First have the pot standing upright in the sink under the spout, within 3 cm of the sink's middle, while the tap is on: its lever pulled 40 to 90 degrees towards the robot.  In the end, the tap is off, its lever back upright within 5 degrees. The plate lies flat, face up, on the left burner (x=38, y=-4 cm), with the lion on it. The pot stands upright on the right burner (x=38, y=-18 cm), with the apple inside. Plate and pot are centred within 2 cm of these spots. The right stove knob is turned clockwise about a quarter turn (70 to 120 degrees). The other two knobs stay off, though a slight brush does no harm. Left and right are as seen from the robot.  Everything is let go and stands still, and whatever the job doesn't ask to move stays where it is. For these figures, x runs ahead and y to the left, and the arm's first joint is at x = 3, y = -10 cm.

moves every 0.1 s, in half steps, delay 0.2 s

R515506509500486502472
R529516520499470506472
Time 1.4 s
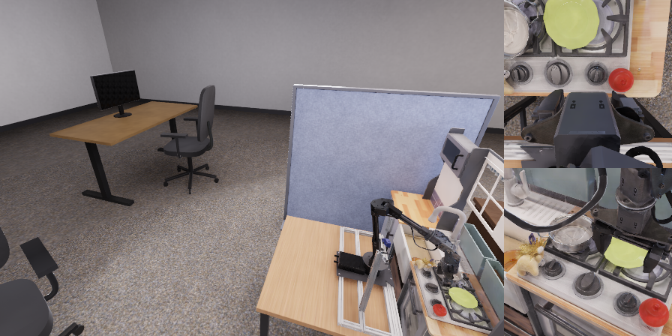C527 R695717429518598498532496595056

R540518524497462506484
R546522525497458506500
R544524525499458506500
R544522527497458506500
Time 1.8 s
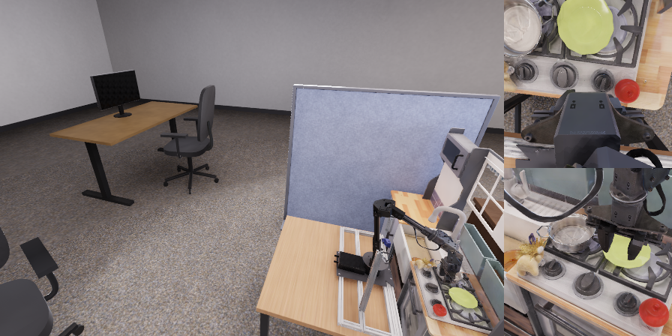C527 R700719432517599500517497599029

R544520527497458506500
R544522527497458507500
R544522525497460507500
R544524527497458506500
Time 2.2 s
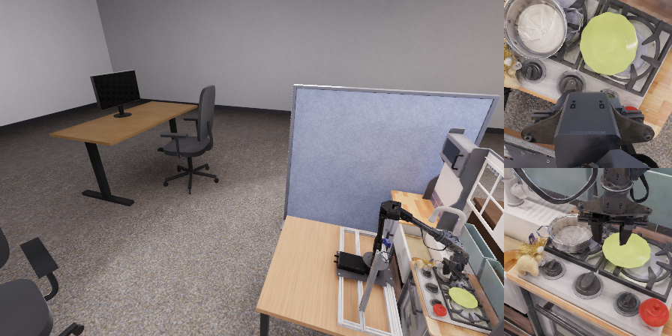C527 R708721436514599502490499599029

R543524529497458506500
R542522526497458507500
R544522527495458507500
R541524528497458507500
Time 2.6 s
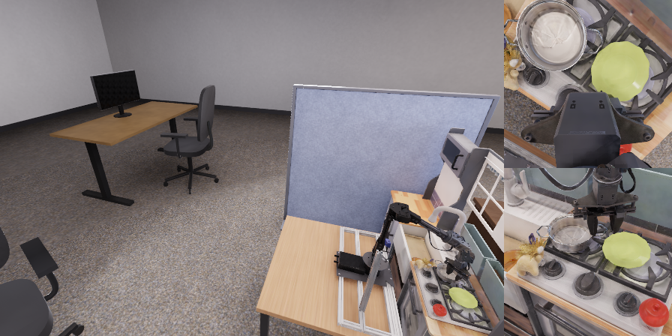C527 R716725440511599503464501593029

R539524530497458507500
R539524528497460507500
R539524528497458507500
R539524530496458509500
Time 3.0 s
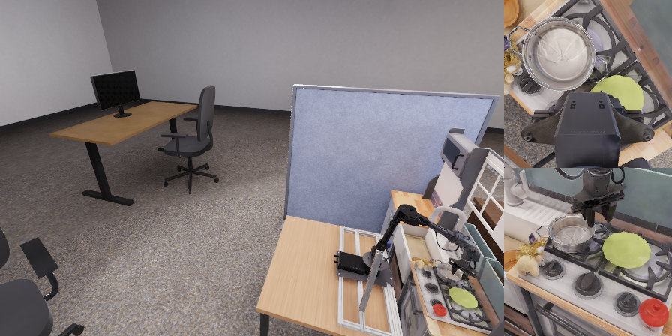C527 R725727444510600502441504581029

R536522527496462509500
R528522526498468508500
R520520522498474508500
R511514516498482508500
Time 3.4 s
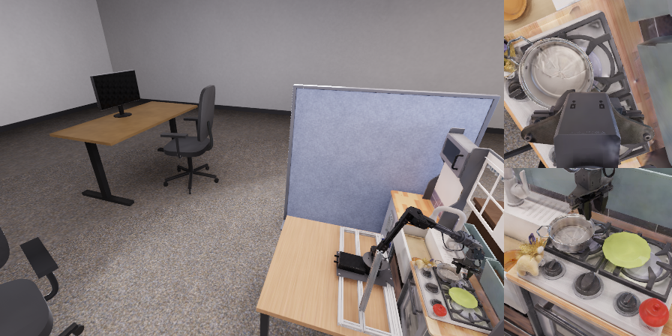C527 R733730448507600502423504563029

R508512514498484508500
R508512512499484506500
R510514514499484506500
R510514514499484506500
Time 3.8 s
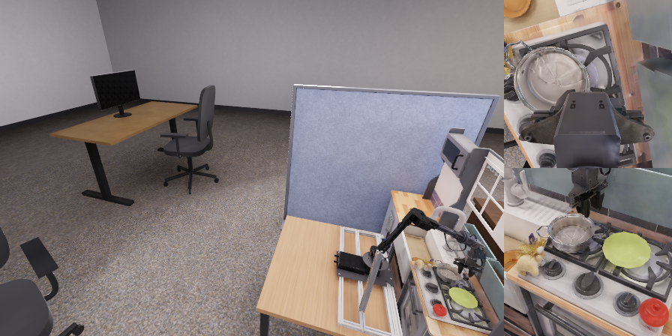C527 R737732449505600501417504555029

R510512514497484506500
R509514516497484507500
R504512513499486506500
R498510510499492506500
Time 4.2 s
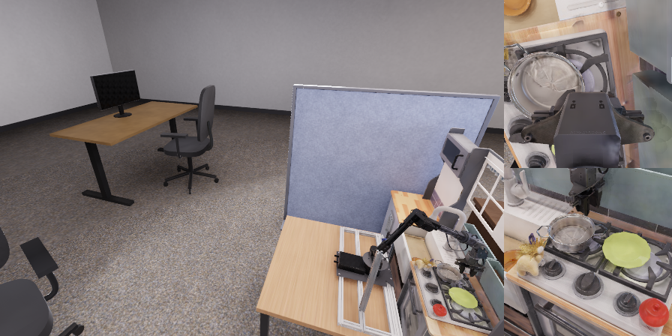C527 R739732451505600501413504548029

R497508507499496506500
R497506507499496504500
R497508507499496504500
R497508507499496506500
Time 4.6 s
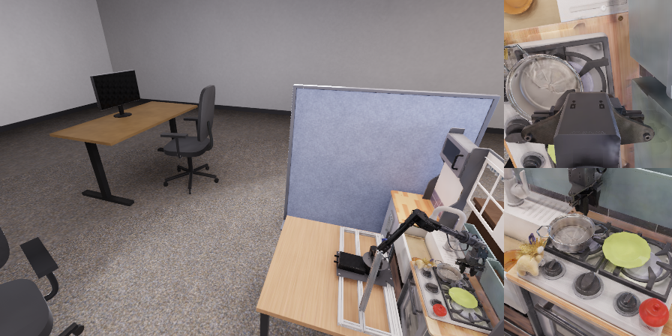C527 R740733451504600501411504545029

R497506506
R497504504
hold
hold
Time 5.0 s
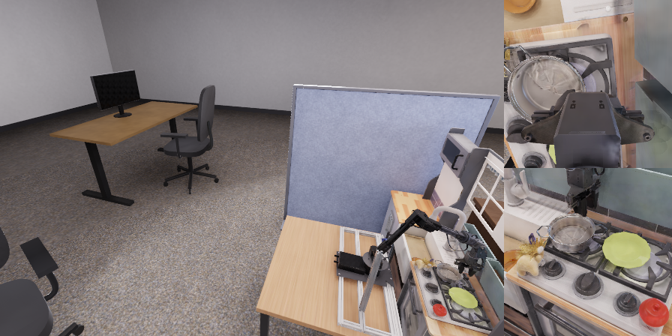C527 R740734452502600500410502544029

R498512502
R493524503
R495520503
R498520502
R500522502
R498524502
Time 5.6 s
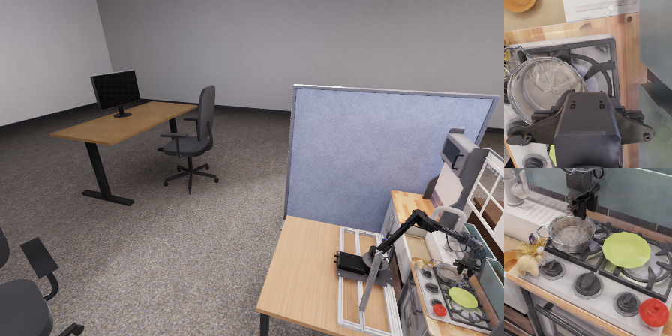C527 R739736452501600500410501544029

R498522502
R500520502
R500520500
R500520500
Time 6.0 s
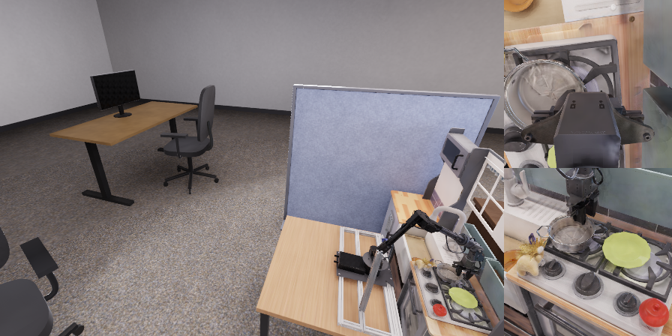C527 R739739453501600500410501544029

R498514502
R498510502
R500506500
R500504500
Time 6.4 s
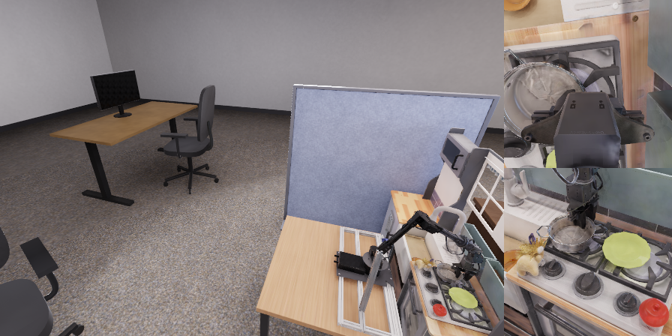C527 R739742453501600500410501544029

R500504500
R500504498
hold
hold
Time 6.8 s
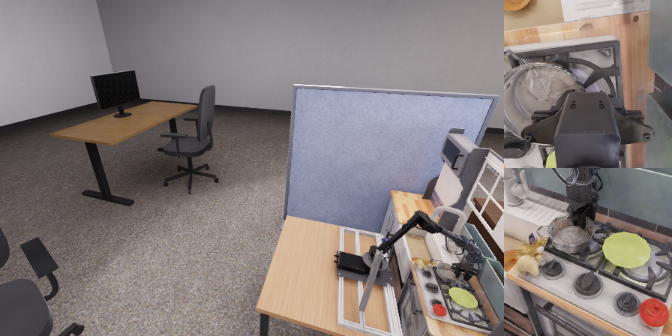C527 R739742453501600500410501544029

hold
hold
R500500500500500498471
R500500500500500500471
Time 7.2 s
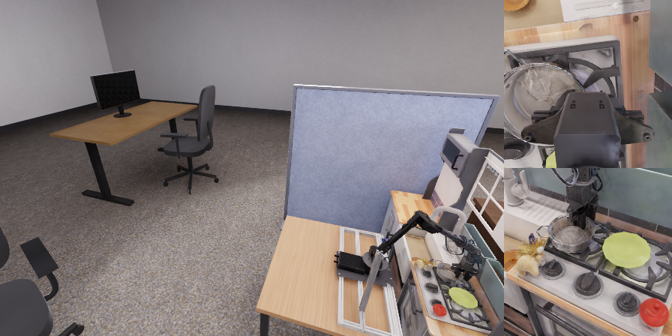C527 R739742453502600500410502544029

R500500500500500500485
R500502500502500500492
R500500500502500500492
R500500502500500500492
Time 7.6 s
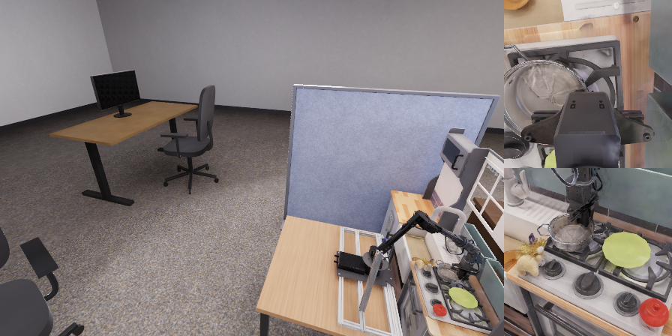C527 R739742453502600500410502543009

R500480500
R500462500
R504432513
R510410522500500498493
R513432519501500496493
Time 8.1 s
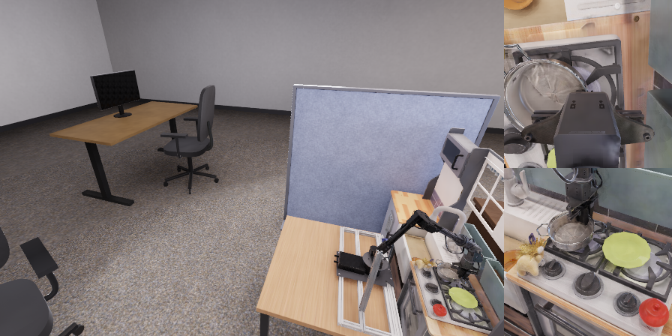C527 R738740453500600500410500543008

R506466509501500496493
R498490502
R498494500
R498494500
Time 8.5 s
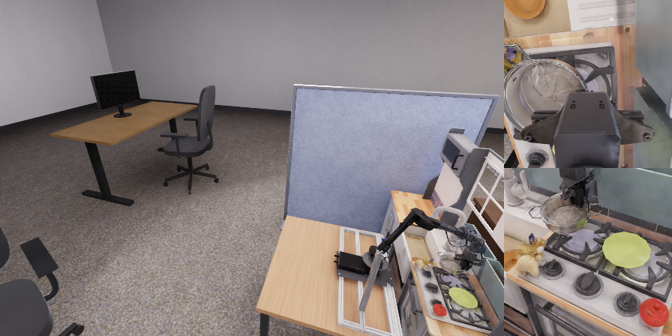C527 R740730455501600500409501542008

R498494500
R500494500
hold
hold
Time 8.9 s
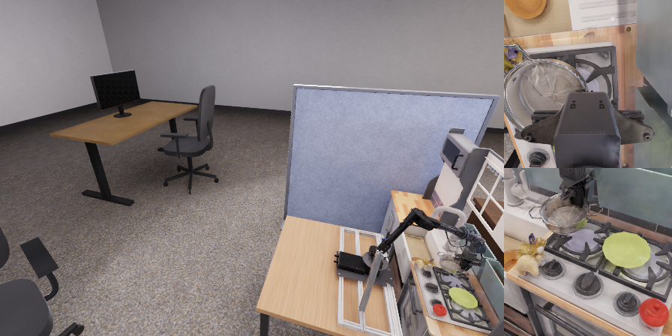C527 R739730456501600500409500542008

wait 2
R495498524500514500493
R489498547500528500493
R487496567502530500493
R484498574502532500493
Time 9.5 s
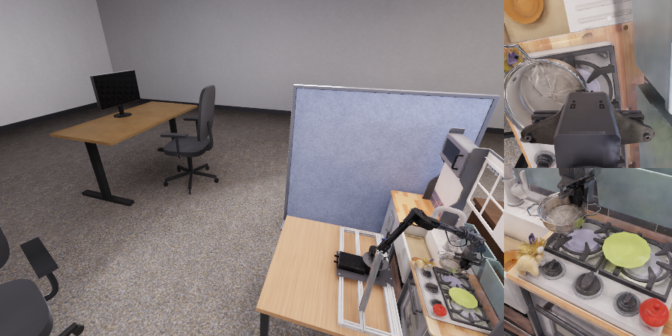C527 R739729457501600500414501550008

R484500574504534501493
R483500576504534501493
R484498574502534500493
R484498574504534501493
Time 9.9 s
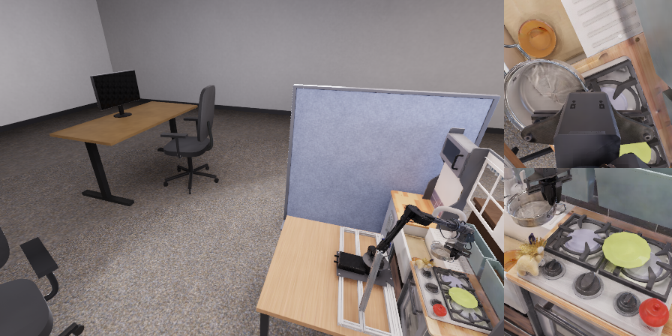C527 R737728471500600501430499571007

R486504573504534499493
R487510569504534499493
R494522564504534499493
R497530560504534501493
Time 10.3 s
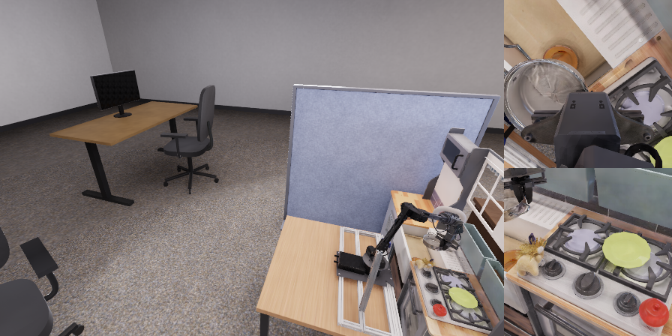C527 R734728484500600503453497588007

R502542553502536500493
R507554550504536501493
R508560544504534501493
R509564540504536503493
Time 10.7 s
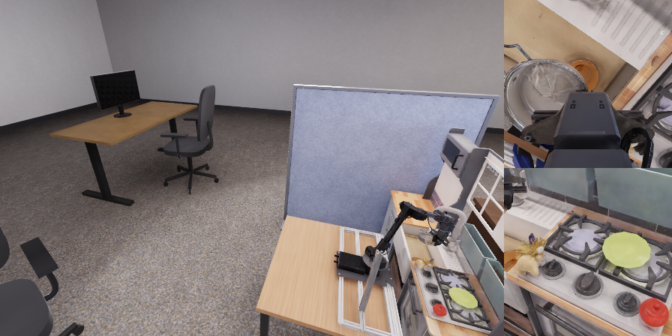C527 R734734495501600505479495598007

R510566543502528502493
R514566545502520498493
R512552535502514498493
R508554530
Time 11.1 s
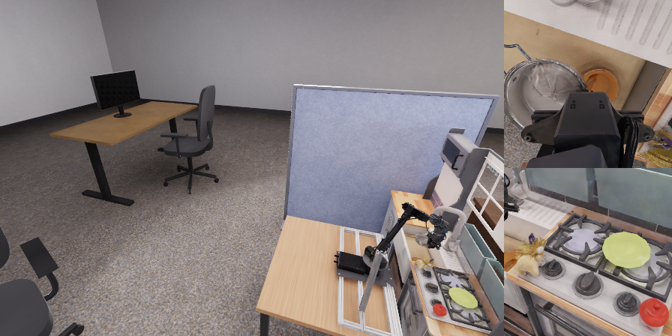C527 R736746502501600506503494600007

R512560533
R511564537
R505550529
R503542517
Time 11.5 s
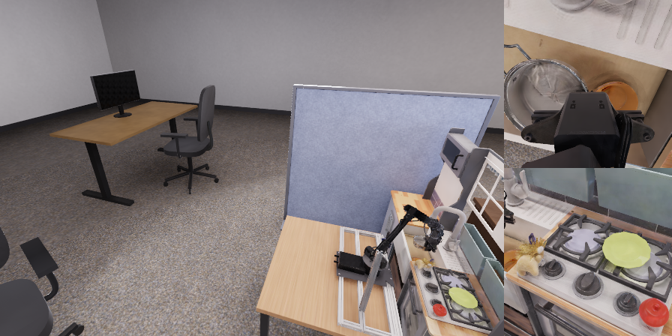C527 R738757508501600506507494600007

R504542509
R503540505
R501534504
R503526507
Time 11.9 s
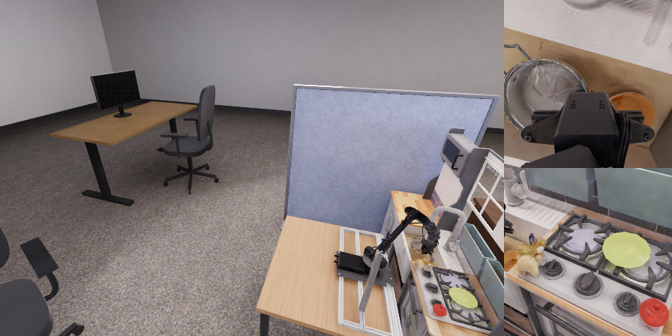C527 R738765510501600506507494600007

R503520507
R503518507
R503518507
R503516507
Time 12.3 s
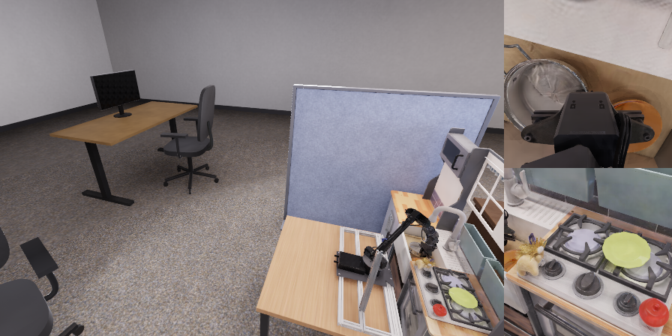C527 R738770510500600506507494600007

R503518507
R503512507
R503506507
R503502507
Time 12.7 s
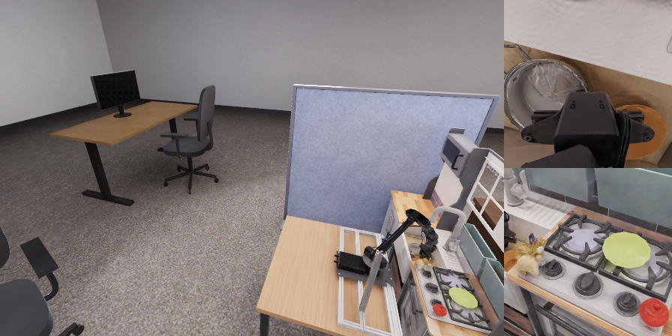C527 R738773510500600506507494600007

R503502507
R501502504
R499500504
hold
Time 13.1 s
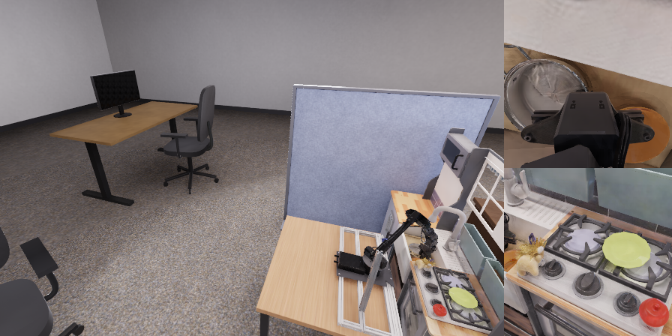C527 R738773511500600506508494600007

hold
hold
hold
R498502500500500500526
R498502500500500500526
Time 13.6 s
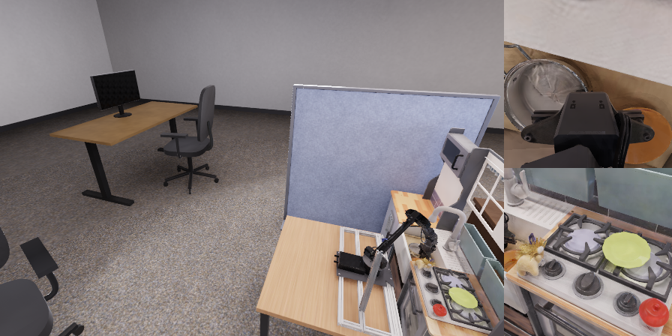C527 R739773511501600507507493599007

R498500498500500500520
hold
hold
hold
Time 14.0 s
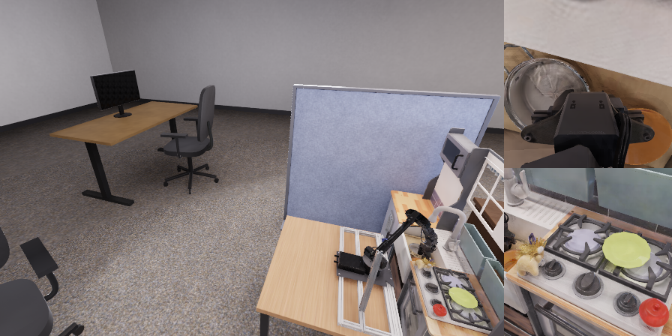C527 R739773511502600507508493599032

hold
R502472500
R502444500
R508428491502494492500
R510426481501490484500
R514436470499486475500
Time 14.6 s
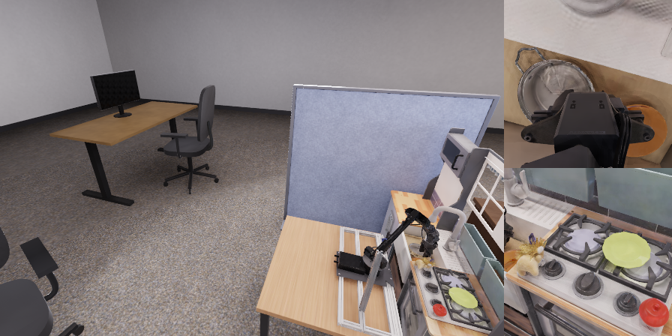C527 R741766512505599509507491599033

R519446463500484467500
R522452457501484465500
R525452452499486465500
R525452454501484465500
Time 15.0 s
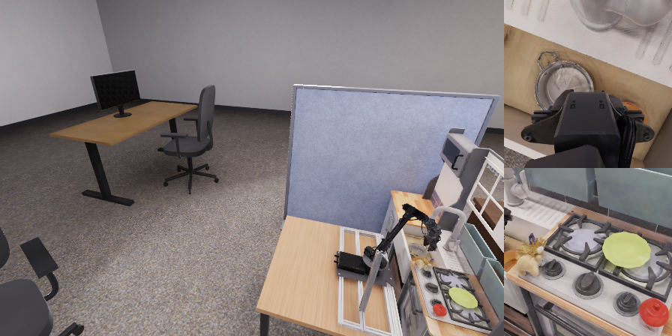C527 R743754510522597512495489599033

R525452456500484467500
R525452456500486467500
R522452457502488466500
R522454457502488466500
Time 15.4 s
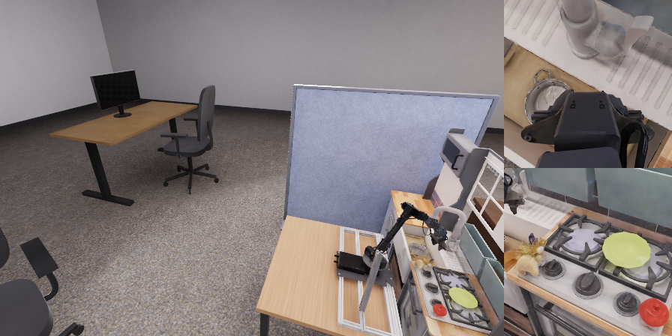C527 R748744502544588517479492597033

R523452455502488468500
R527460464501490472500
R532470471502494478500
R535486486502498490500
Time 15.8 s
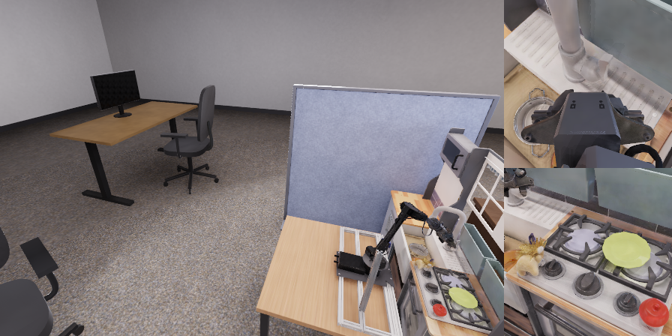C527 R753734497562575524466497594033

R539496499
R541502508
R536506513
R525508517
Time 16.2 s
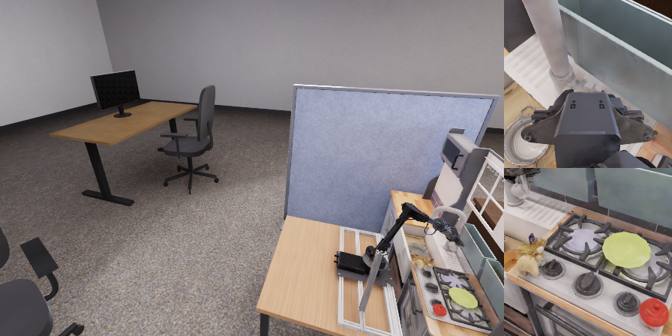C527 R760729495568568526465500594033

R517508518
R500506520
R490506522
R480506519
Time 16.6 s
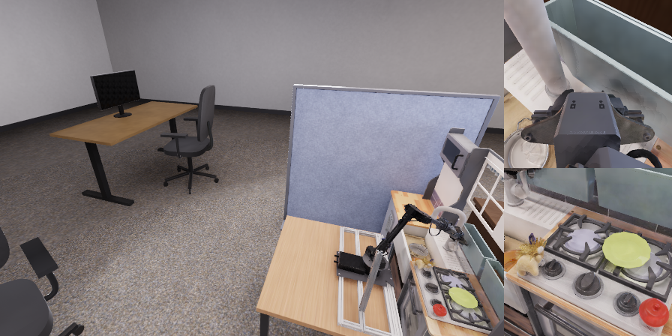C527 R765730497568569525466499594033

R472508519
R466514518
R464518518
R466522518
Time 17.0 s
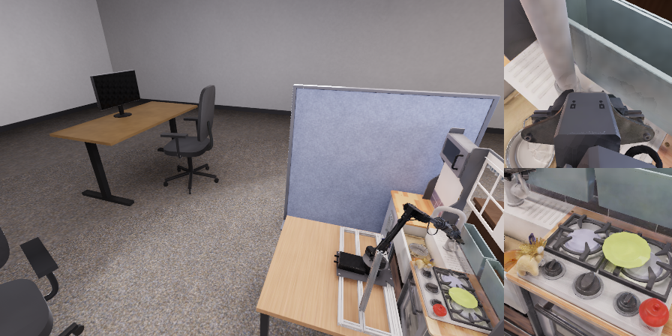C527 R762730500568569525466499594033

R470526517
R476520508
R479510502
R472486488
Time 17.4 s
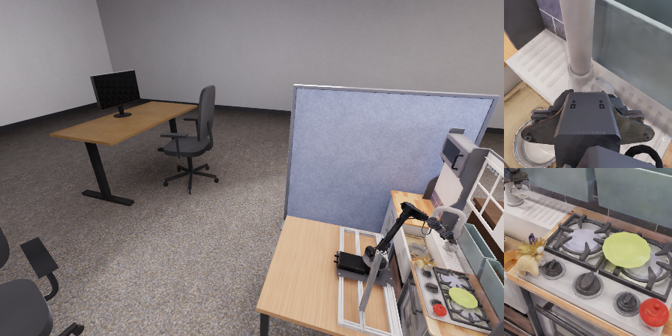C527 R757734503568569525466499594033

R463468479
R444446465
R427434455
R451456468
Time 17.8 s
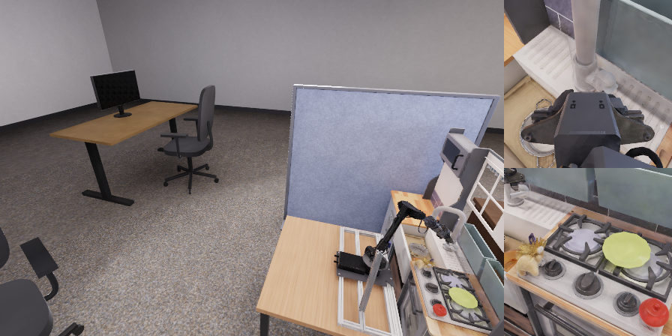C527 R751730502568569526465499594033

R483484482
R496506491
R496510491
R496510491
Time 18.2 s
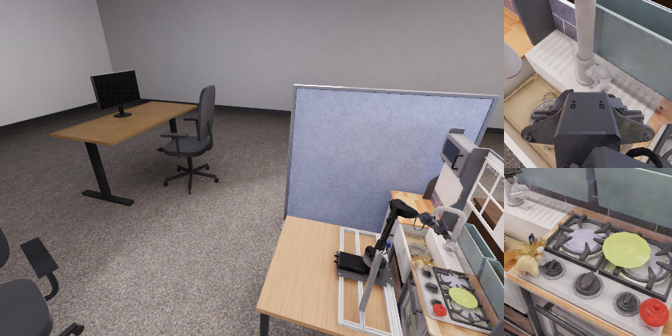C527 R744721498569567527465499594033

R496508491
R497506493
R498504498
hold
hold
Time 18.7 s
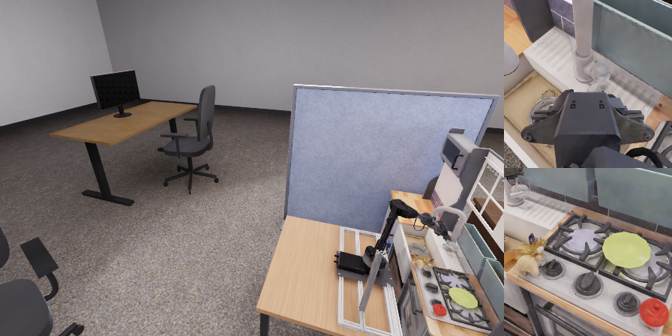C527 R743722497568568527465499594033

R490504476489504506500
R483508452479510512500
R476508436475514516500
R474502432473516515500
